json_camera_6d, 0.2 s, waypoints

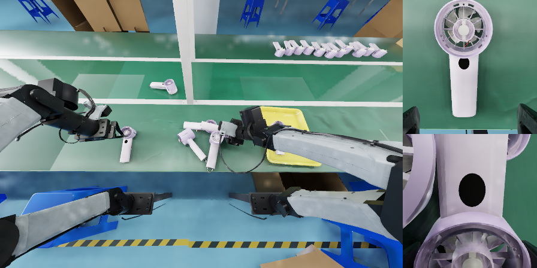R 139 -11 582, -35 -6 93, 21 -98 2, 73. L -370 8 463, 2 30 95, 99 -11 1, 76. Camera 550, 2 -44 -90
{"right": {"position": [0.139, -0.011, 0.582], "rotation": [-0.912, -0.200, -0.358, 0.206, -0.978, 0.020], "gripper": 0.073}, "left": {"position": [-0.370, 0.008, 0.463], "rotation": [-0.104, -0.948, 0.302, 0.994, -0.106, 0.010], "gripper": 0.076}}

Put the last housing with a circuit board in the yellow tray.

{"right": {"position": [0.138, -0.012, 0.583], "rotation": [-0.911, -0.207, -0.355, 0.215, -0.976, 0.019], "gripper": 0.031}, "left": {"position": [-0.370, 0.008, 0.463], "rotation": [-0.104, -0.948, 0.301, 0.994, -0.105, 0.011], "gripper": 0.076}}
